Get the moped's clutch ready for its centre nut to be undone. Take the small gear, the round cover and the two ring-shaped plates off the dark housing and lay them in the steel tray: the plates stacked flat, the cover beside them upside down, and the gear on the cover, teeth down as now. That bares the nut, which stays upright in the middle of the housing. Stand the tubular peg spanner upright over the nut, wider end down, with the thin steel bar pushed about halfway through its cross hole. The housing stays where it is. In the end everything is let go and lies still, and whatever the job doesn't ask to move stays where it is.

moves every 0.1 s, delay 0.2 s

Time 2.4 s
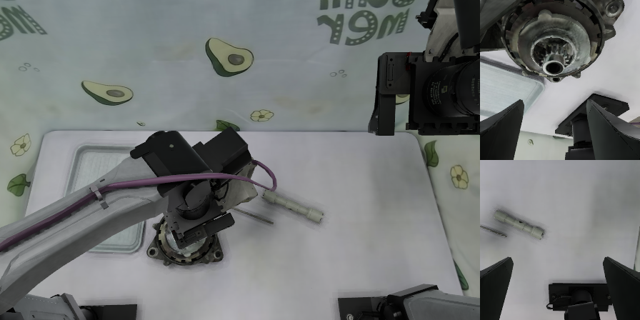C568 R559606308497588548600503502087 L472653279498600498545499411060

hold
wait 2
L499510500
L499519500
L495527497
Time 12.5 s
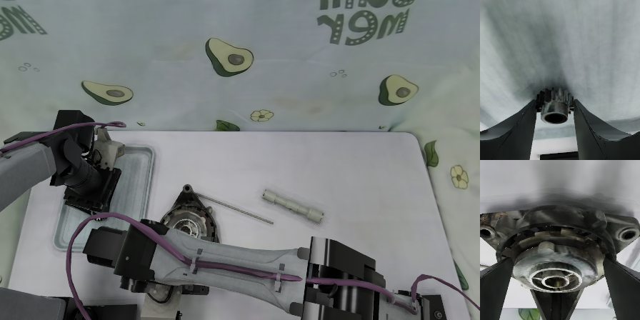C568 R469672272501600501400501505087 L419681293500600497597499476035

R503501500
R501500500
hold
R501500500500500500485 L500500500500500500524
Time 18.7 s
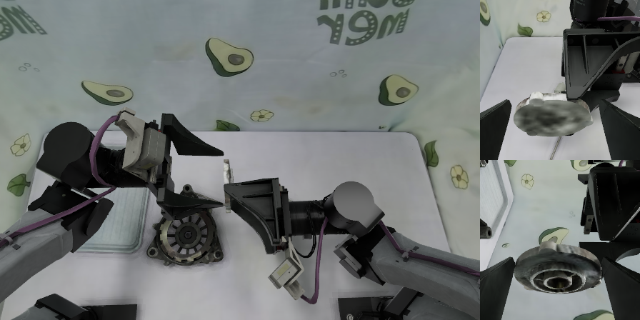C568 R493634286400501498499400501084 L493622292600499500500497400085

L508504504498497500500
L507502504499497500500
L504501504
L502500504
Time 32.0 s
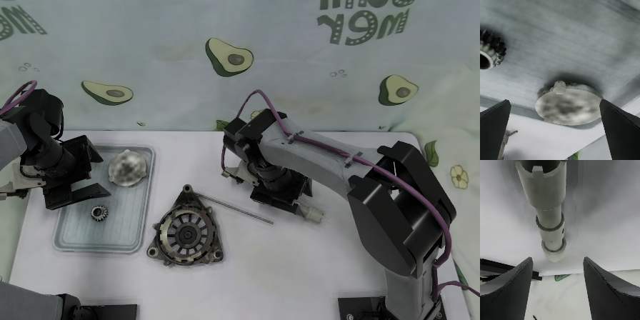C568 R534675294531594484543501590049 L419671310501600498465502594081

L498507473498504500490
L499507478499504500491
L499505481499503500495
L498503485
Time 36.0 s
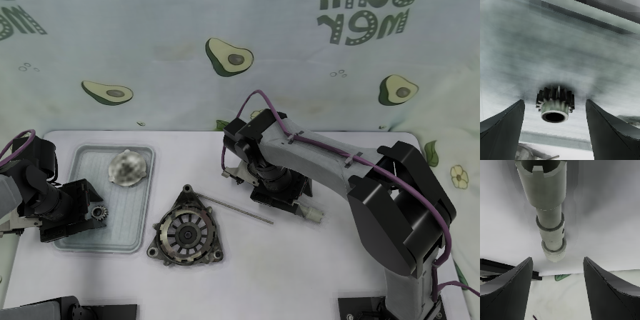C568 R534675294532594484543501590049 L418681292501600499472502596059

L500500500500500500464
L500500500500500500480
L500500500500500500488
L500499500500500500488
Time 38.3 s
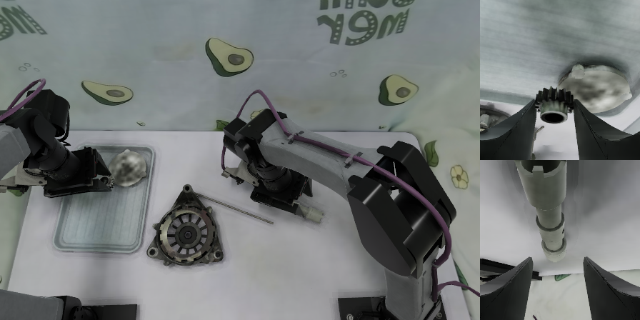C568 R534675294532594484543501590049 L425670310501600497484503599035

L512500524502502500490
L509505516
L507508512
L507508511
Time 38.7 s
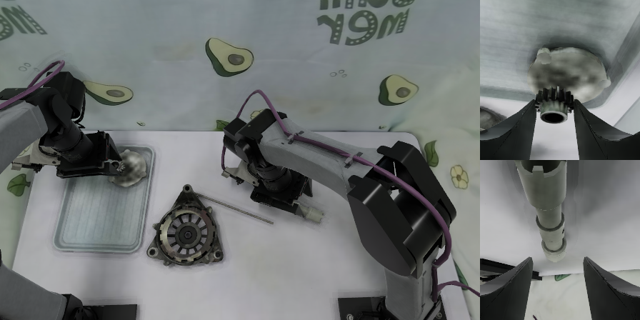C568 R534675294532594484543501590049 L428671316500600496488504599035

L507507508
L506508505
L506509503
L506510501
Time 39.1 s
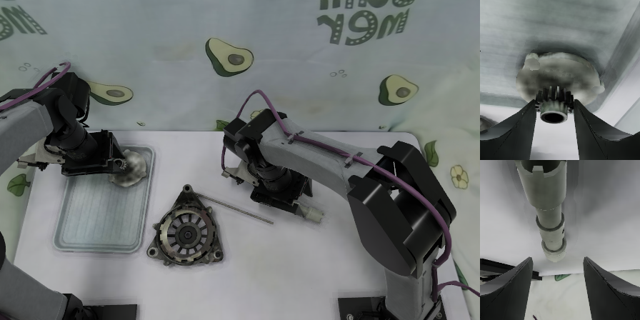C568 R534675294532594484543501590049 L428674318500600498488502599035

L506511498
L506509498
L506506498
L506504499
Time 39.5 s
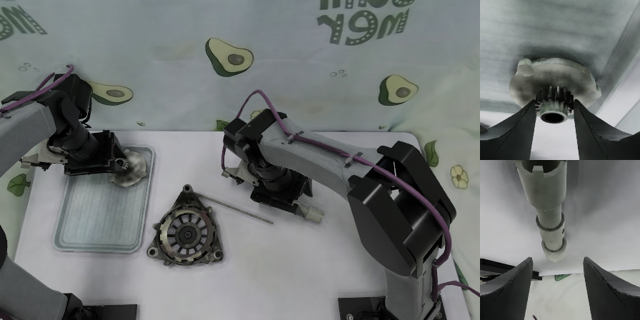C568 R534675294532594484543501590049 L428676319500600498488502599035

L506503499
L506503499
L506503499
L504503499
L502502499
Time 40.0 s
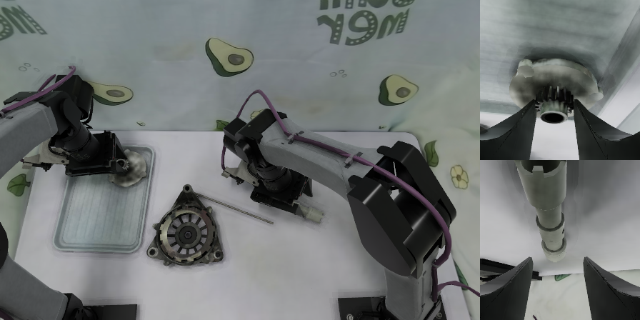C568 R534675294532594484543501590049 L429677319500600498488502599035

hold
hold
hold
hold
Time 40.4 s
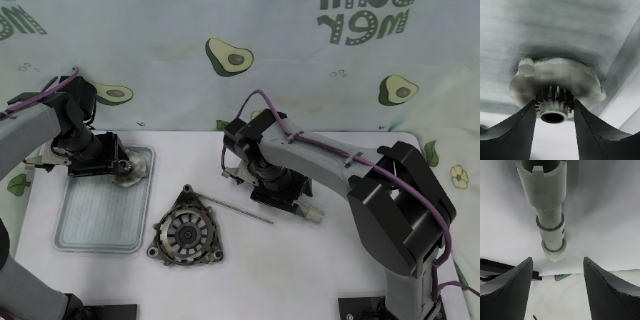C568 R534675294532594484543501590049 L430677319500600498487502599035

hold
L500500500500501499524
L500500500500501499524
L500500500500501499517
hold
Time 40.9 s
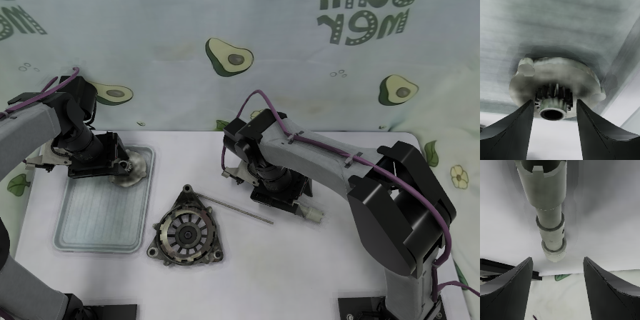C568 R534675294532594484543501590049 L430677319500600498487502599049

L500491502501501500500
L500483505
L500475505
L500469509504501499500
L503465507505506499500
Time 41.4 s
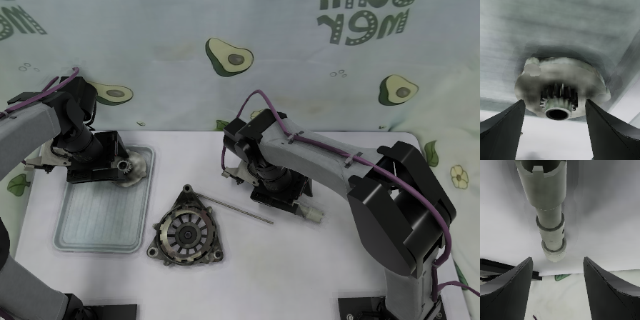C568 R534675294532594484543501590049 L430676317500600495487505599058

L506461504506512499500
L512466499508523499500
L518473494508532498500
L521481487507540498500
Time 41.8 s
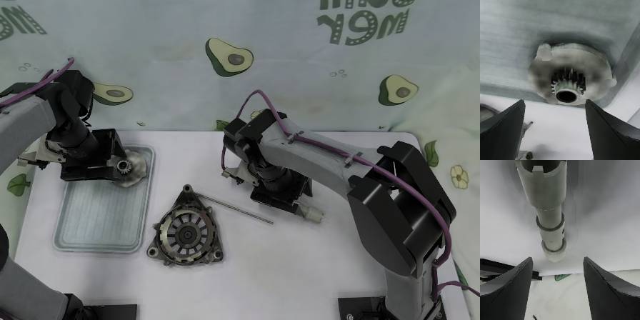C568 R534675294532594484543501590049 L431671315500600492493508599058

L521487480505543499500
L520490475503545499494
L520492474503546499494
L519493475503546499494
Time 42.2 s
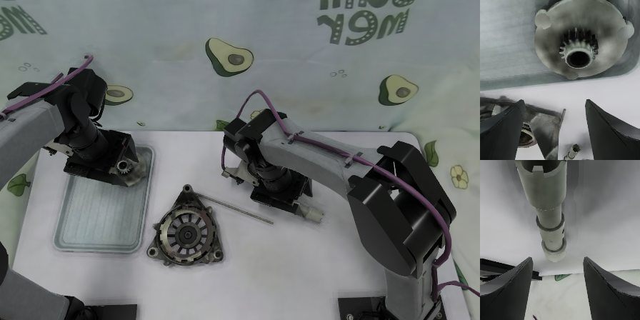C568 R534675294532594484543501590049 L437668311500600496531504595057

L519493475503546498500
L518493476503545498500
L518493476503545498500
L518493476504545498500
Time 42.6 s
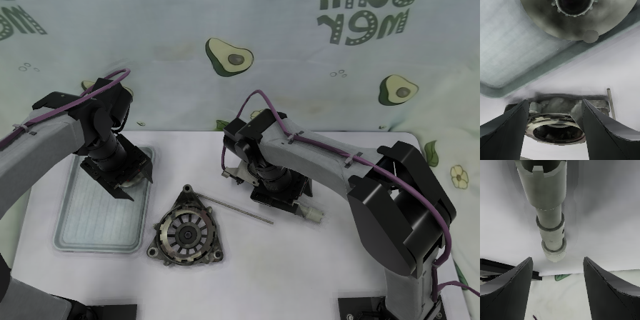C568 R534675294532594484543501590049 L445668301499600495574504567051

L518493477504546498500
L518493477503545498494
L518494478503545498494
L516494480503540498495
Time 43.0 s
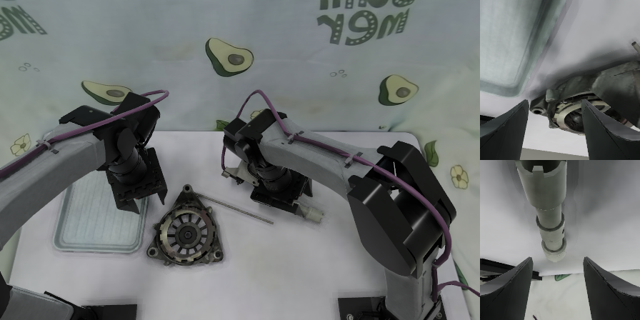C568 R534675294532594484543501590049 L452669292498600495596503527048

L514494482503536498500
L510493487503529498500
L508493490503524498500
L504493496503516498500
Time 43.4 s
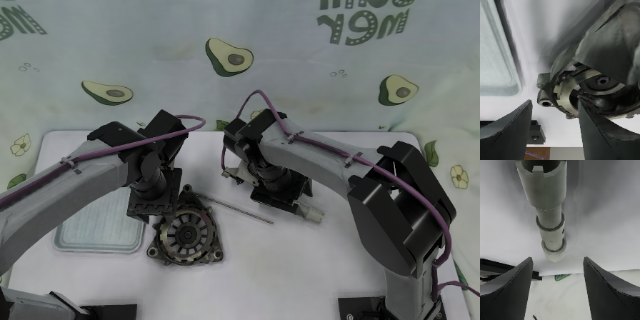C568 R534675294532594484543501590049 L457669285498600495600502492044

L502493499503509498500
L501493502503504498500
L501493502503503498500
L501493502503502498500
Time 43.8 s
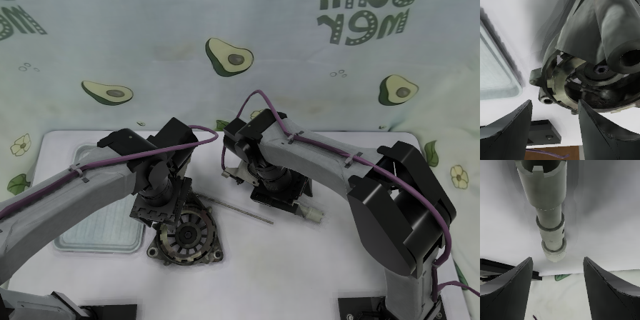C568 R534675294532594484543501590049 L458669283497600495597502477044

L501493502503502498500
L501494501503501498500
L501496501
hold
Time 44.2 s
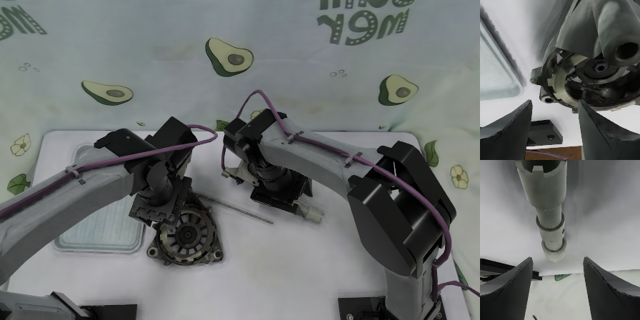C568 R534675294532594484543501590049 L459668284499600498597501475044

hold
hold
L500506499
L500510499
L500511498
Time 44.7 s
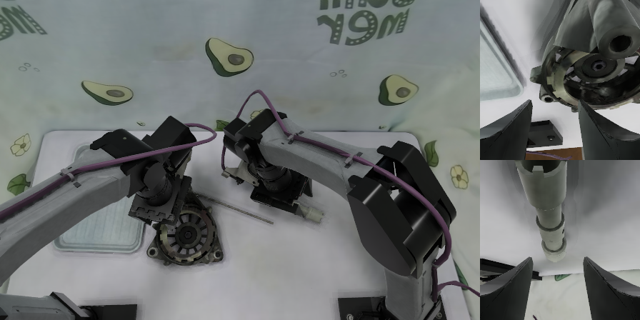C568 R534675294532594484543501590049 L459668284500600499597500475044

L500509499
L500510499
L500511499
L500512498
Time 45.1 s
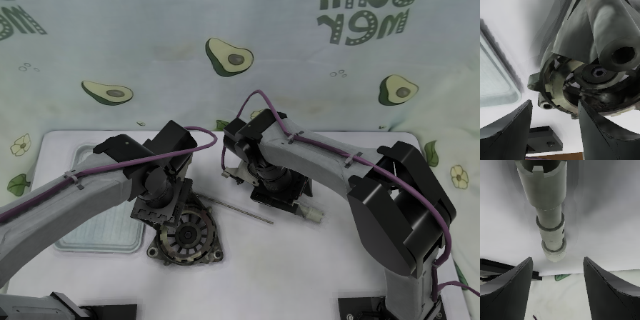C568 R534675294532594484543501590049 L459670284500600500597500475044

L499511498
L499509498497499502500
L499507498497499502500
L499506499497499502500
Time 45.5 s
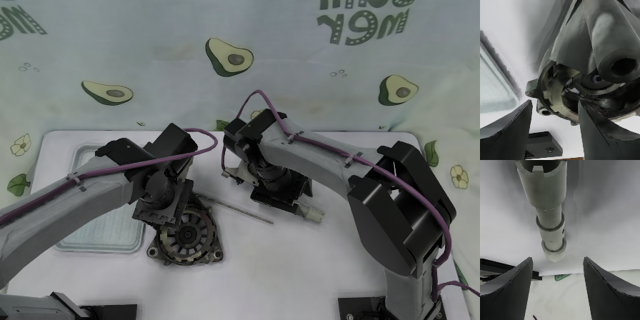C568 R534675294532594484543501590049 L459672284501600501597499474044

L499506499
L499506499
L499504499
hold
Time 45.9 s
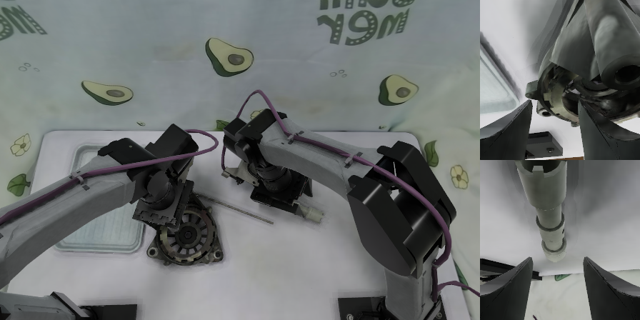C568 R534675294532594484543501590049 L459673283500600499597500474044

hold
hold
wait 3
L501499501500500499482
L501500501500500499482
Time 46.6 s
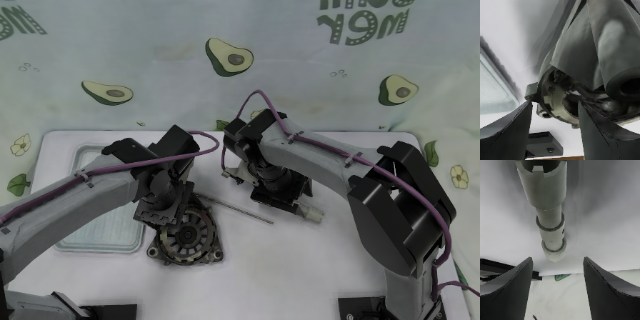C568 R534675294532594484543501590049 L459674283499600498597500474044

L501499501500500500490
hold
hold
L501499502
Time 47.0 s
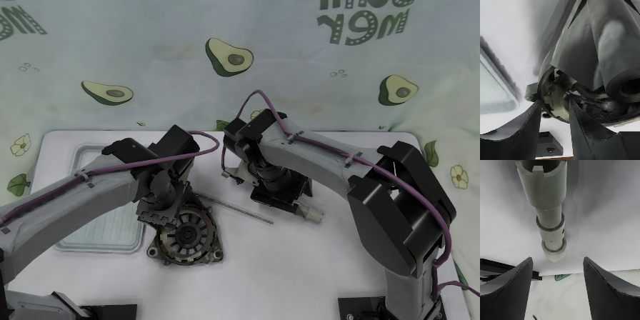C568 R534675294532594484543501590049 L459674283499600498597500474026

L501499502
L501500501
L501502501
L501504501
L500504501
L500503501
L500502500
L500502500
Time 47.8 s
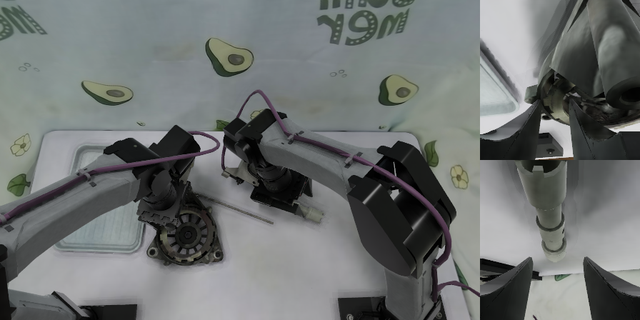C568 R534675294532594484543501590049 L459674283499600498597501474026

L500502500
L500502500
L500502499
L499502499
L499502499
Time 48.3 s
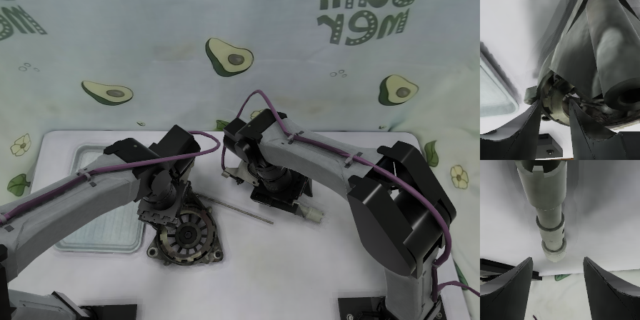C568 R534675294532594484543501590049 L459674284499600498597500474026

L499502499
L499502498
L499502498
L499502499
L499502499
L499502498500500500488
L499502498500500500488
L500502498500500499492
L501502497
L501502497
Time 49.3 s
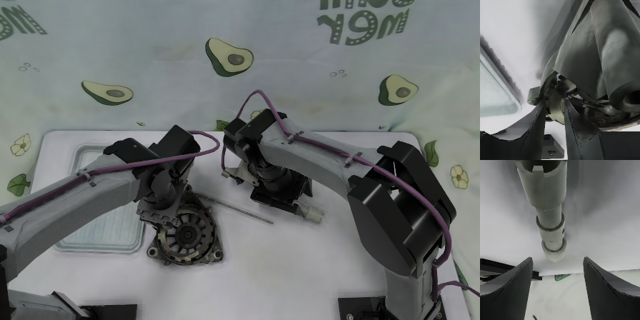C568 R534675294532594484543501590049 L459674284498600499597502474017

L501502497
L501502497499500499507
L501502497
L501502497
L501502497
L501502497
L501502497
L501502497
L501502498
L501502497499500499490
L501502497
L501502497
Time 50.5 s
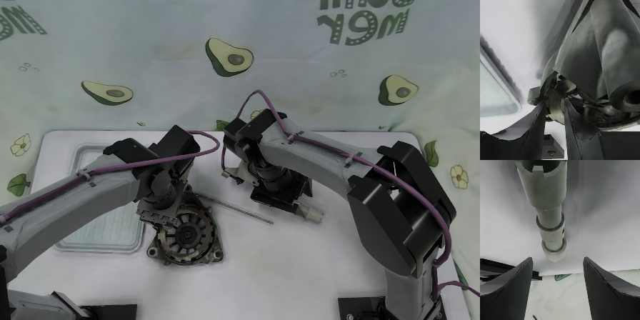C568 R534675294532594484543501590049 L458674284498600499597502474017

L501502497
L501502497
L502493499
L504483501500500498490
L504476501
L505470503501500497490
L505460509504501496490
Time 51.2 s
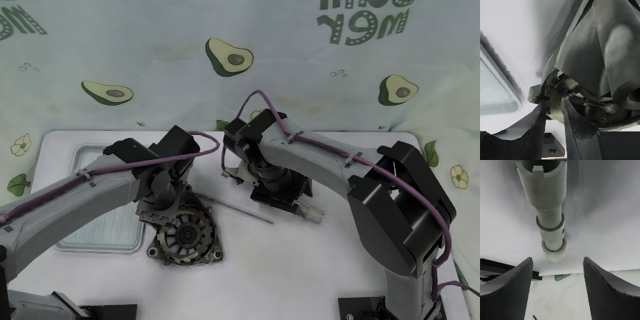C568 R534675294532594484543501590049 L458673283496600497597503474016

L503452511505502495490
L490458517506508495490
L477469522506514495490
L469479521504516496490
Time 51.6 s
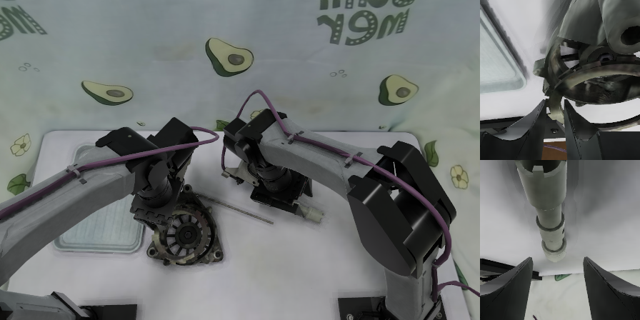C568 R534675294532593484543501590049 L457664283496600496596502473016

L466487520503520497490
L465493520504522497490
L463497520504523497490
L461501517503524498490
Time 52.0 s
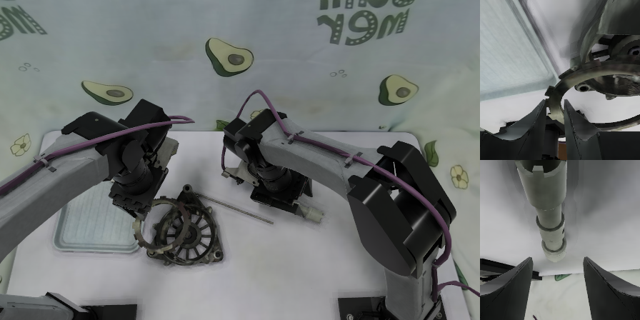C568 R534675294532593484543501590049 L446663289497600496592501461016

L459504514501525499490
L459505514501525499490
L459506515501525499490
L459508514500525499490
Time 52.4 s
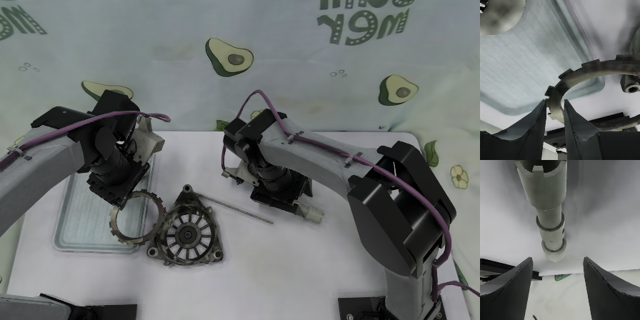C568 R534675294532593484543501590049 L433666295499600498583500445016

L460511513499525500490
L462515512498524500490
L467515510498522500490
L472514508498519500490
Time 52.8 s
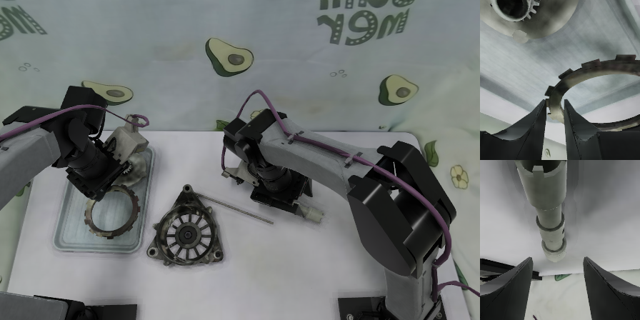C568 R534675294532593484543501590049 L420670301499600500571500430016

L480509505499515499490
L489510502499511499490
L495512500499507499490
L498513498498505499490
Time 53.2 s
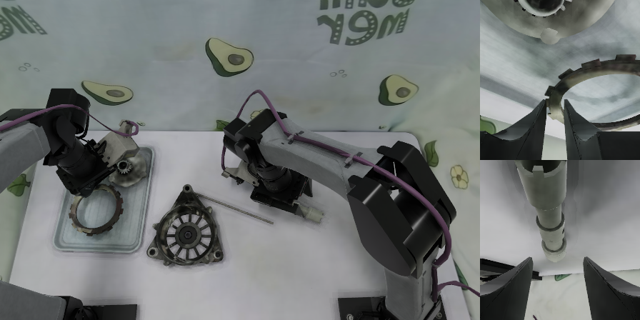C568 R534675294532593484543501590049 L413674304499600500561500421016

L498511496498503499490
L498508497
L498506498
L499507498
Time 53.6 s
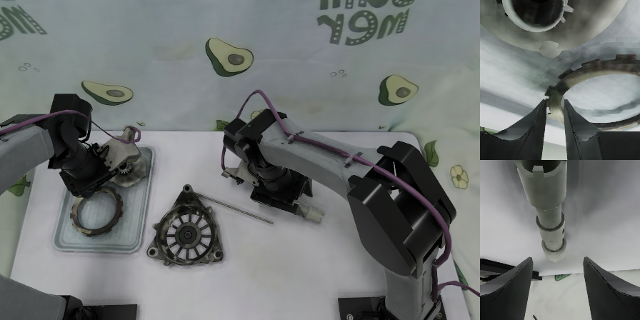C568 R534675294532593484543501590049 L413679304499600499558500419016

L499508497
L499506497
L499503497
L499500498
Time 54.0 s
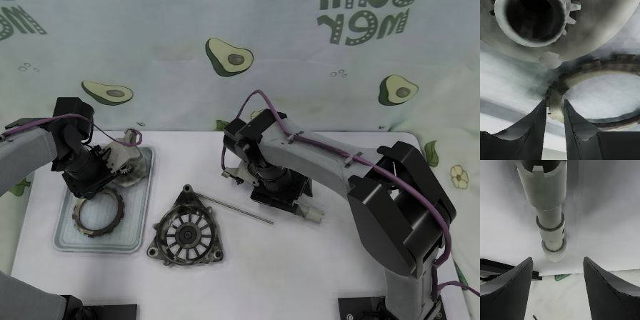C568 R534675294532593484543501590049 L413682304499600499558499419016

L499499498
L499499498
L499499498
L499499498
hold
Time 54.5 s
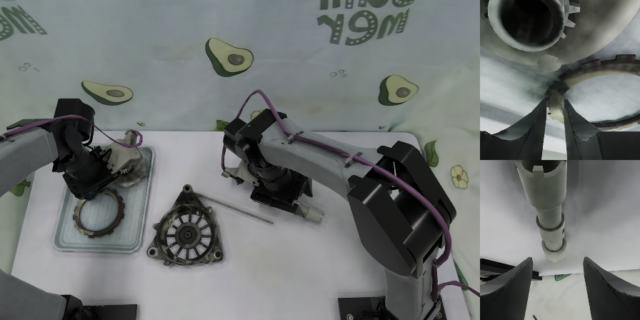C568 R534675294532593484543501590049 L412682304499600499558499418016

hold
hold
hold
R496491500502500503500 L500499500500500500521
